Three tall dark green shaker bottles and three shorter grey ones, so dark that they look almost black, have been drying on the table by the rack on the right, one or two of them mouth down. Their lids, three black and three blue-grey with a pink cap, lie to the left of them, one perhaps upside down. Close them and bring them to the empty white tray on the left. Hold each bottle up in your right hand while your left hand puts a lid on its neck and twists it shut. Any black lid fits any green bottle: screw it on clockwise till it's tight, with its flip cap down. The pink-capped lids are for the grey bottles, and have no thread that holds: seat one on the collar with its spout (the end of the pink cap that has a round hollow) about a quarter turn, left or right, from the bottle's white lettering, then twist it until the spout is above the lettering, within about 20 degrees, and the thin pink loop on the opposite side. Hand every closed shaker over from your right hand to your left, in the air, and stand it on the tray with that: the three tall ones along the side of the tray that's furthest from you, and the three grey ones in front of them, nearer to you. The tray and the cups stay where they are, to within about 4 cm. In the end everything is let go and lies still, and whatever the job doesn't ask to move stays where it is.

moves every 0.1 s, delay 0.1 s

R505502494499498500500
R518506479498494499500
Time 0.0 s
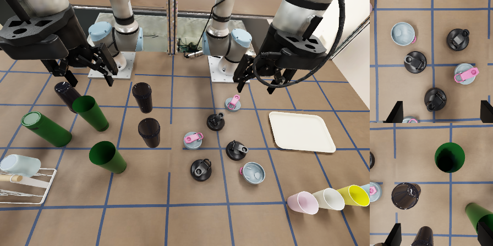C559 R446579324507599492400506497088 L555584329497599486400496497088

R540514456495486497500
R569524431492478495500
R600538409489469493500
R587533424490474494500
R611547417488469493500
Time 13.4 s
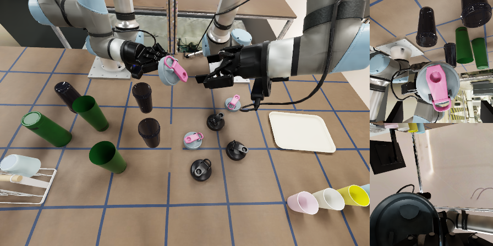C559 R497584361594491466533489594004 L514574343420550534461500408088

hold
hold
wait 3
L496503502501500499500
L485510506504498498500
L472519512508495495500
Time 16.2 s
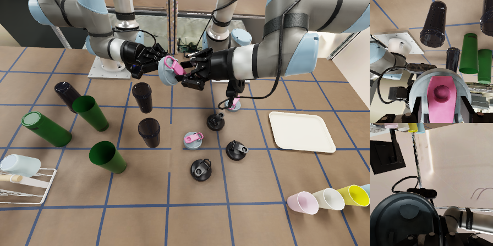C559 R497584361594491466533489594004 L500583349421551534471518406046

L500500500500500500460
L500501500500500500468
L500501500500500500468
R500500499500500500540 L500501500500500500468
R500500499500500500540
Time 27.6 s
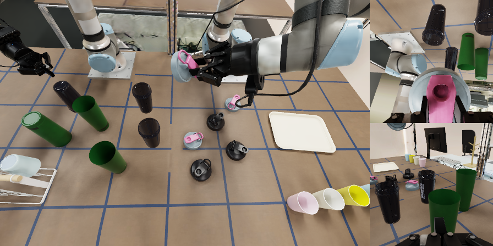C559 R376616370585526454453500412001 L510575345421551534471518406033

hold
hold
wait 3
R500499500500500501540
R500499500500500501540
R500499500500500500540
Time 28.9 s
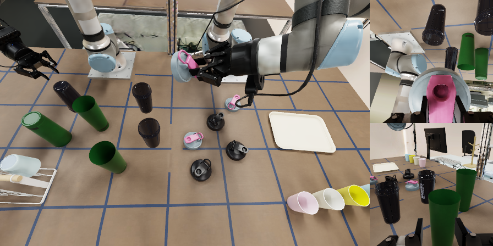C559 R376616370585526454453500412044 L510575345421551534471518406033

R500500500500500500540
R500500500500500500529
R500500500500500500515
R500500500500500500508
hold
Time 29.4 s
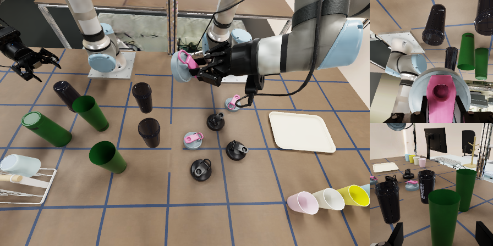C559 R376616370585526454453500412086 L510575345421551534471518406033

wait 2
R500504501500497500500
R500515504500489500500
R500531507501478500500
R500551509501466501500
R499571511500456501500
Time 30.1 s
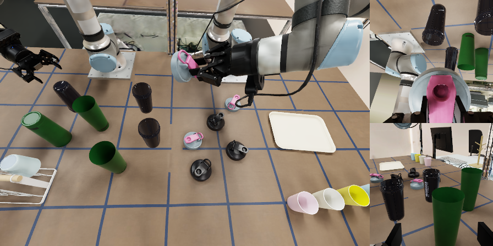C559 R376619371589526462460500408088 L510575345421551534471518406033

R498586511500450500500
R497595510500449499500
R498592508500453499500
R498577506500463499500
R499553504500475499500
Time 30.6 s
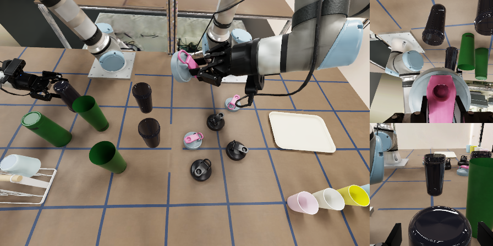C559 R376642374596526507507500400088 L510575345421551534471518406033

R500533502500485499500
R500518501500492500500
R500509500500496500500
R500504500
R500502500
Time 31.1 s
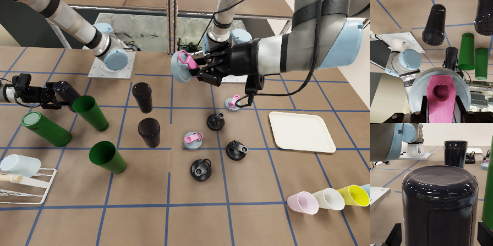C559 R376653375594526524524500403088 L510575345421551534471518406033

hold
hold
hold
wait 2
R500500500500500500460
R500500500500500500460
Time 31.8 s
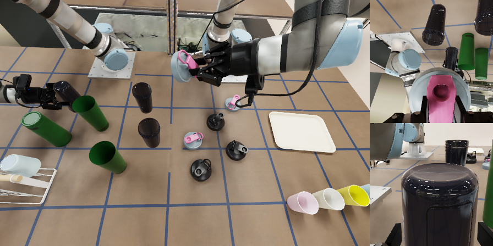C559 R376653375594526524525500403088 L510575345421551534471518406033

R500499500500500500460
hold
R500483500500500500460
R500466500500500500460
R500444500500500500460
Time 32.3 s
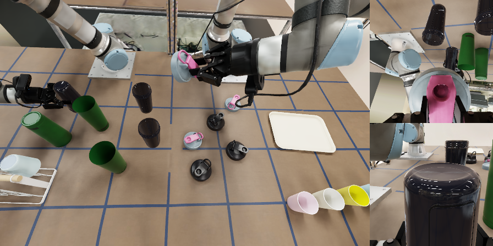C559 R376652375594526524525500403074 L510575345421551534471518406033

R500427500500500500460
R500416500
R500409500
R500429501
R500427501
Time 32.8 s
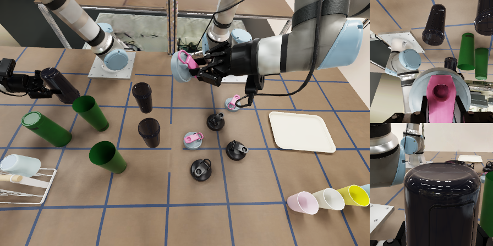C559 R376631375594525524525500403074 L510575345421551534471518406033

R500425501
R500417501
R500411500
R501430500
R501428501
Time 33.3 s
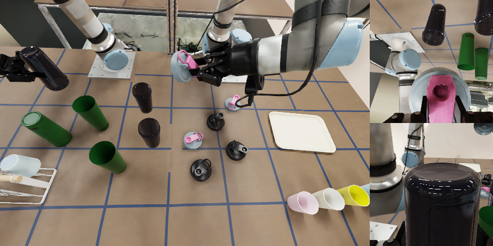C559 R375608375594525524525500403074 L510575345421551534471518406033

R501425501
R501441501
R500457501
R500475501
R500487500
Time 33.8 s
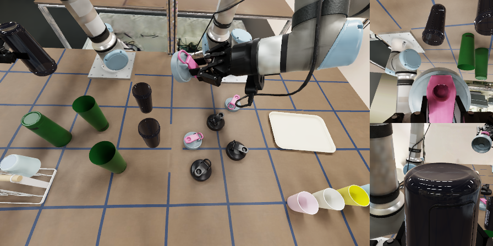C559 R376589375594525524525500403074 L510575345421551534471518406033

R500493500
R500497500
hold
hold
hold
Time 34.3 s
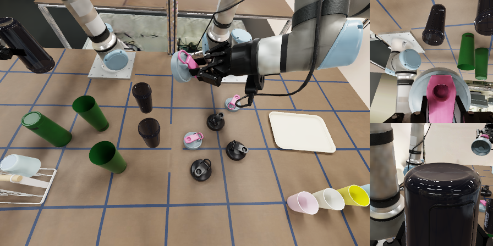C559 R376587375594526524525500403074 L510575345421551534471518406033

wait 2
L499500502500502499490
L497499509499505493490
L495497519498509485490
L494494528496513475490
L496489533492516466490
L499481533487516458490
L503472528481513453490
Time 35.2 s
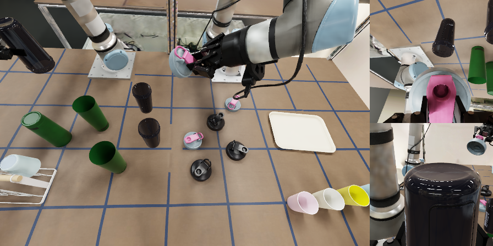C559 R376587375594526524525500403074 L508574352436565540465522409033

L506461520475509451490
L508450511470504452490
L508441503467499457490
L507436497466496464490
L506438495468494472490
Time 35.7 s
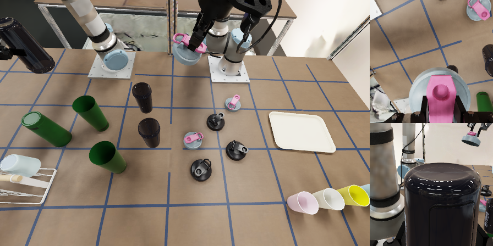C559 R376587375594526524525500403074 L510564358480595525467517407033

L504449495475494480490
L502464496482496488490
L501477498489497493490
L500487499494499497490
L500492500497499499490
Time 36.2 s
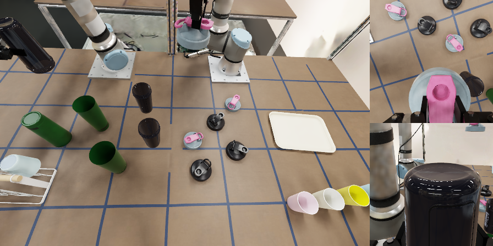C559 R376587375594526524525500403074 L511551356499600502473501404033

L500495500
L500497500
L500498500
hold
hold
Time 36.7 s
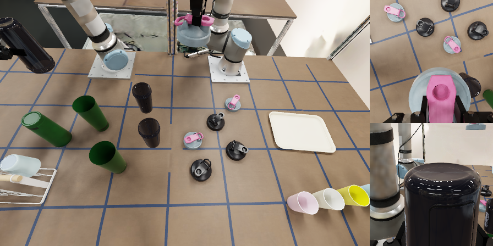C559 R376587375594526524525500403074 L511549356500600500474500403033

hold
R502500498498500500490
R507502493495500499490
R515505484490499498490
R526509474483498497490
R538512465477498496490
R549515456470497494490
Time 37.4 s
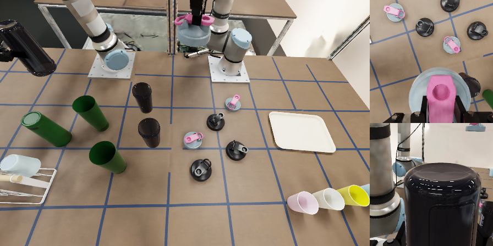C559 R379588372594526523526493404074 L511549356500600499474499403033

R560517449464496493490
R569518444459495492490
R578519442454495492490
R585518442451495492490
R591517443448495491490
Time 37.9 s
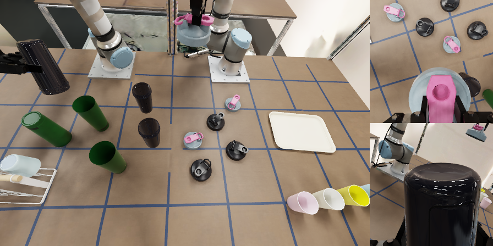C559 R397593356595526517527456415074 L511549356500600499474499404033

R595515446447494491490
R597513451447494491490
R597511456447495491490
R594508463449495492490
R590506469451496492490
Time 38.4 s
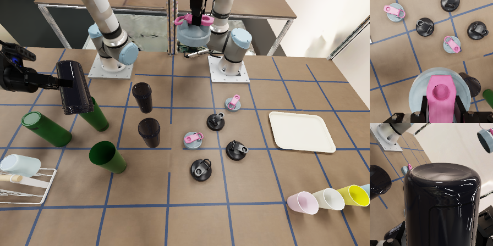C559 R425598340597524509525416452074 L511549356500600500474499404033

R583503475455497493490
R575502481460497493490
R565500486465498494490
R552500490472499495490
R538499494479499497490
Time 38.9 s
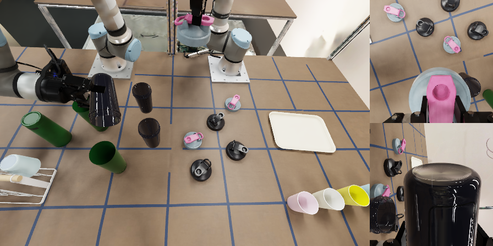C559 R449599332598518502518402495074 L511549356500600500474500404033

R525499497487500498490
R514499499492500499490
R508499500496500500490
R504499500
R502500501
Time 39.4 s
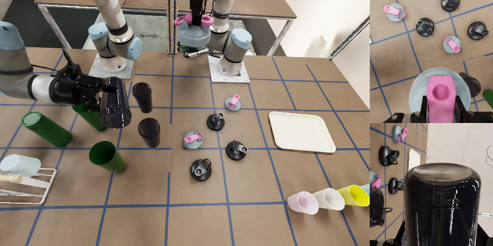C559 R456599331599516500516402509074 L511549356500600500474500404033

hold
hold
R503500500499500500490
R509499499495500499490
R519499498490499498490
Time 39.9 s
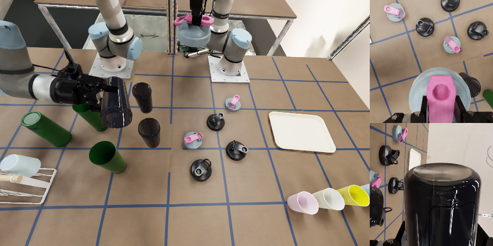C559 R457599331599517500516402510074 L511549356500600500474500404033

R530498497483499497490
R543498497476499496490
R555497497470500494490
R565495499464500493490
R573493503459501492490
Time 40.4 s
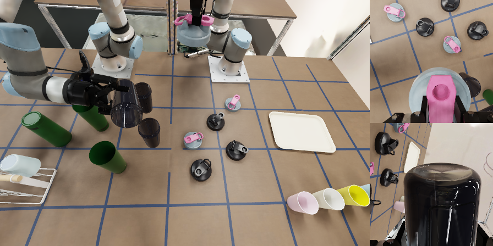C559 R467598331599513498513405529074 L511549356500600500474500404033

R579491507455501492490
R583489512452502491490
R584486517451504491490
R583484522450505490490
R581483527451506490490
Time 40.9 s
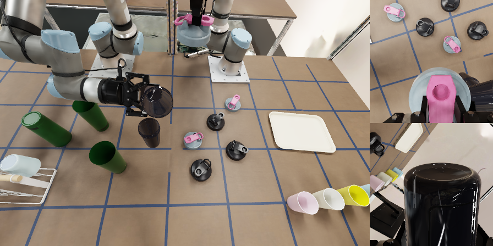C559 R491595333600501493506428569074 L511549356500600500474500404033

R576482531452507490490
R570481534454508490490
R563481536457509491490
R556482536461509491490
R547484535466509492490
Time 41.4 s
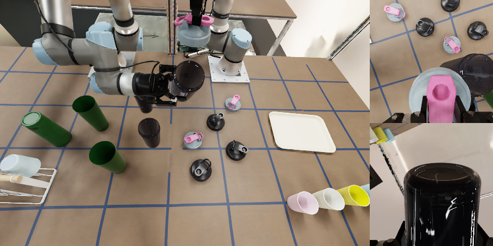C559 R513590342598486489506468595074 L511549356500600500474500404033

R539486531471508493490
R530489526477507495490
R521492519483505496490
R513495512489504498490
R507497507494502499490
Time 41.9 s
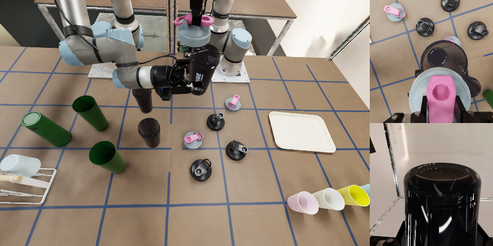C559 R525586351596476487513496599074 L511549356500600500474500404033

R503499503497501499490
hold
hold
hold
hold
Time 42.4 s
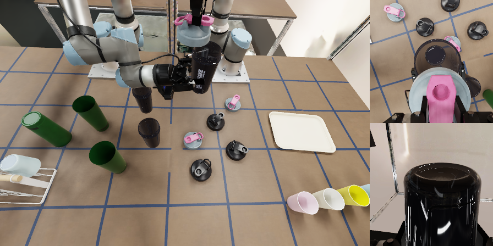C559 R526585353596474486514500599074 L511549356500600500474500404033

hold
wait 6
L511505497
L532516491500497500490
L543522488500496499490
L538519490500496499490
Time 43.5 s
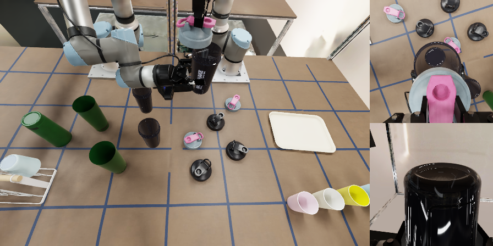C559 R526585353596474486514500599074 L513551355500600500474500403033

L527514494
L516508497
L508504499
L504502500
L502501500
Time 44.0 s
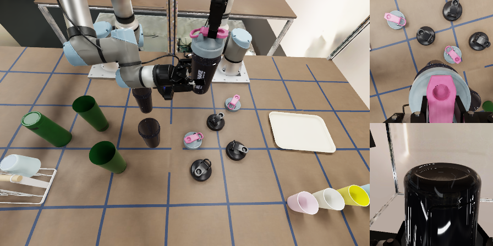C559 R526586353596474486514500599074 L521555353501600500477500403033

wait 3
L500501501
L499502500
L499503500
L499503500
L499503500
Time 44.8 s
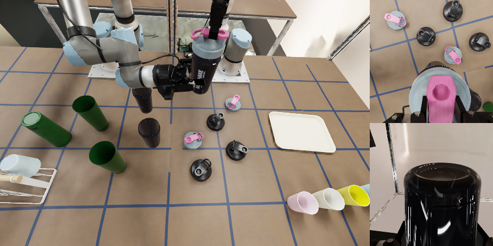C559 R526585353596474486514500599074 L522555353501600500477500403033

L499504500
L500504500
L500504500
L500504500
L500504500
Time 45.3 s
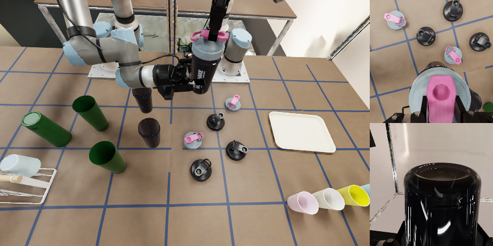C559 R526585353596474486514500599074 L522557353501600500477500403033

L499504500
L499504500
L499504500
L499504500
L499504500
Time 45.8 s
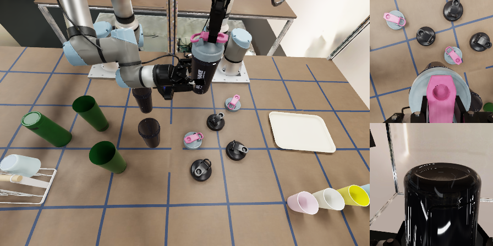C559 R526585353596474486514500599074 L522558353501600500477500403033

L499504500
L500504500
L500504501
L500504501
L499504500
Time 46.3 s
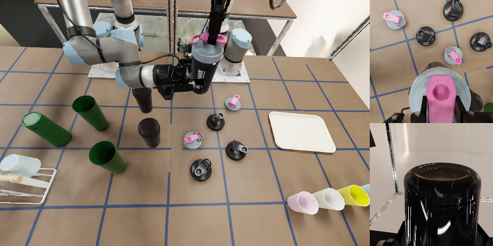C559 R526585353596474486514500599074 L522559353501600500477500403033

L499504500
L499504500
L499504500
L499504500
L499504500
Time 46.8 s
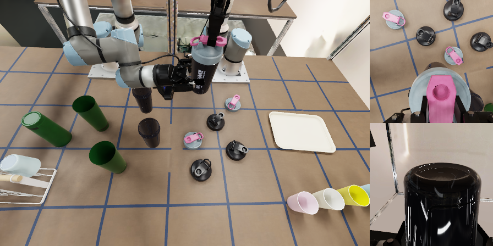C559 R526585353596474486514500599074 L522560353501600500477500403033

L499504500
L500500500
hold
hold
L500498500
L500498500
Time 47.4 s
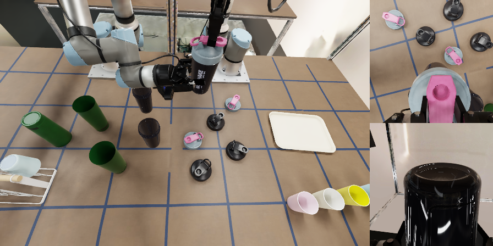C559 R526585353596474486514500599074 L522560353501600499477499403033

hold
hold
hold
L499500499500508500490
L499500499500516500490
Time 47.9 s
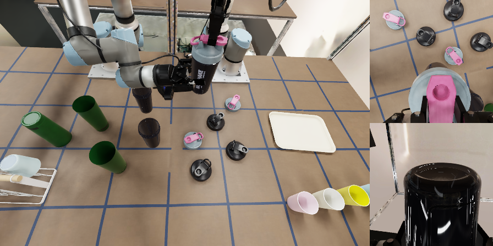C559 R526585353596474486514500599074 L522560353501600499477500403033

L499500498500524500490
L499500498500529500490
L499500498500532500490
L498501498500533500490
L498501498500534500490
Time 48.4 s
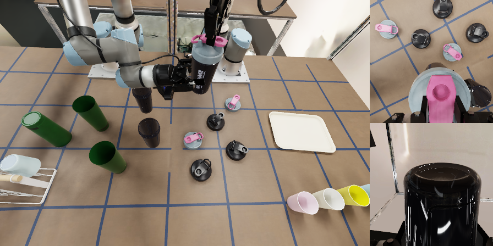C559 R526585353596474486514500599074 L522560353501600499455500411033

L498501499500534500490
L498500499500534500490
L498500499500534500490
L497500499500534500490
L497500499501534500490
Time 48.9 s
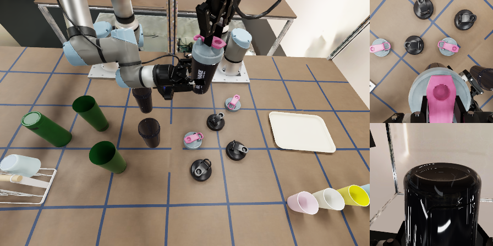C559 R526585353596474486514500599074 L522560352500600499427500432033

L497500499501534500490
L497500499501534500490
L497500500500534500490
L497500500500534500490
L497501500500534499490
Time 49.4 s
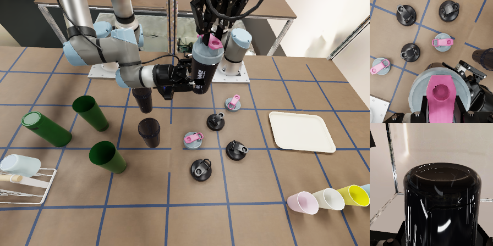C559 R526585353596474486514500599074 L521560352500600500407500462033

L497501500500534499490
L497501500500534499490
L497500500500534500490
L497500500500534500490
L497500501500534500490
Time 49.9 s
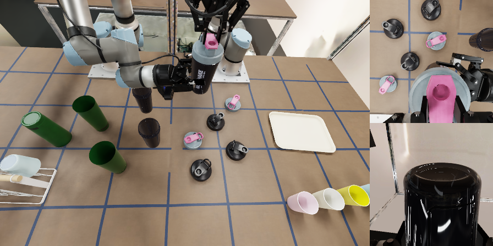C559 R526585353596474486514500599073 L521560352501600499400501497033

L497500501500526500490
L498500501500518500490
L499500501500510500490
L499500500500505500490
hold
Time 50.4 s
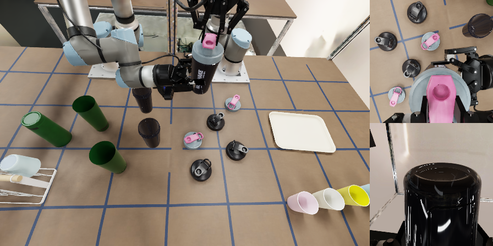C559 R526585353596474486514500599073 L520560352500600499402500521033

hold
hold
L499501500500501500540
L500500500500500500540
L500500500500500500540
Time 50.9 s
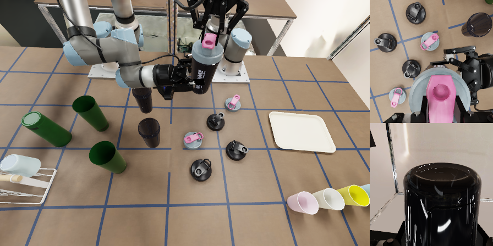C559 R526585353596474486514500599073 L520560352500600499403500523033

L500500500500500500540
L506487500500500500540
L511475500500500501536
L519467499501500509521
L526463498501500517516
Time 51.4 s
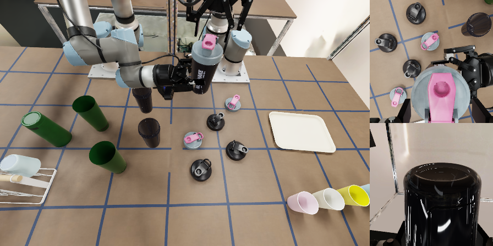C559 R526585353596474486514500599073 L521557352500600499403500523073

L531463498502500524515
L535462499502499528507
L537464499501499530500
L539465498501499531500
L530473499493521524500
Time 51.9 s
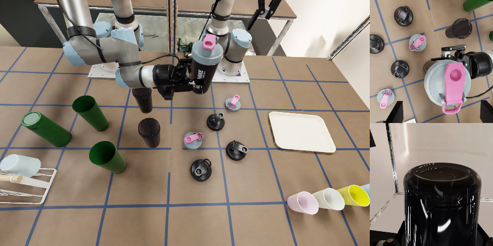C559 R526585353596474486514500599073 L530547351477597502405477523088

L521481499485543517500
L512488499475563511500
L506493500469575506500
L503496500465582504500
L501497501463585503500
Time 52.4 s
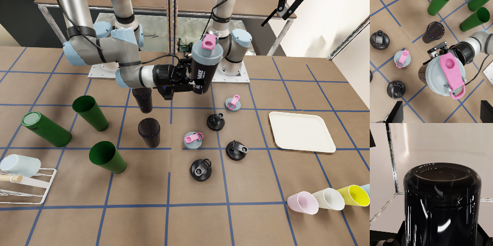C559 R526585353596474486514500599073 L536542351461592502431469565088

L501498501462588503500
L501498501461590502500
L501499501469571502500
L501500501477553501500
L501500501485534501500
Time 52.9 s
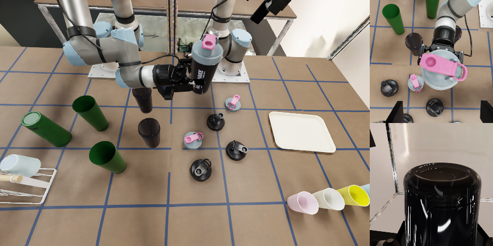C559 R526585353596474486514500599073 L536542351460592502502498600088

L501500501492519500500
L501500500496509500500
L501505500499504502500
L500520501504504506500
L500542502510504514500
